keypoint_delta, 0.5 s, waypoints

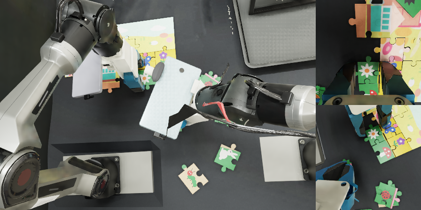R -76 669 131, -52 84 15, 37 6 93, 0. L -162 685 232, 0 100 1, -5 -1 100, 49. Camera 703, -16 96 21, 99 16 0

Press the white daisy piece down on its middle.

R500500500500500500500500500 L493480500505496510508504520
